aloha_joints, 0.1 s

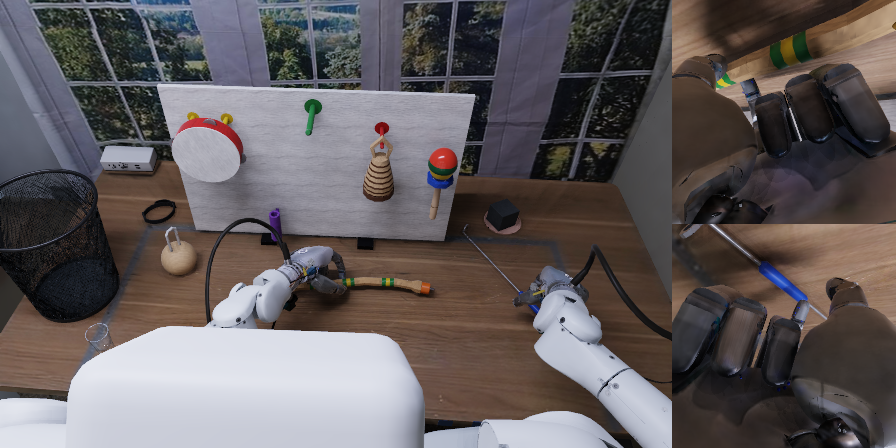R joints -64 -61 -12 -114 -2 -51 2, 525 -439 49, 20 24 -95, -59 80 7, 24, tips -44 -152 226, -41 -185 226, -17 -149 123, 4 -150 118, 19 -160 112. L joints 36 23 45 -87 36 17 -9, 591 -54 22, 5 -44 -90, 99 12 0, 14, tips -65 148 221, -66 173 222, -34 144 125, -13 145 122, 3 152 114. Camera -144 -37 954, 71 0 -71, 0 -100 0
[0.627, 0.404, 0.786, -1.526, 0.634, 0.293, -0.156, 0.15, -0.065, 0.148, 0.221, -0.066, 0.173, 0.222, -0.034, 0.144, 0.125, -0.013, 0.145, 0.122, 0.003, 0.152, 0.114, -1.122, -1.056, -0.209, -1.991, -0.034, -0.895, 0.028, 0.25, -0.044, -0.152, 0.226, -0.041, -0.185, 0.226, -0.017, -0.149, 0.123, 0.004, -0.150, 0.118, 0.019, -0.160, 0.112]

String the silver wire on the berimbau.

[0.626, 0.404, 0.785, -1.525, 0.636, 0.298, -0.154, 0.00, -0.065, 0.148, 0.221, -0.065, 0.172, 0.222, -0.034, 0.144, 0.125, -0.013, 0.145, 0.122, 0.003, 0.153, 0.113, -1.087, -1.036, -0.200, -1.966, -0.027, -1.027, 0.029, 0.24, -0.044, -0.152, 0.226, -0.041, -0.185, 0.226, -0.017, -0.149, 0.123, 0.004, -0.150, 0.118, 0.019, -0.160, 0.112]
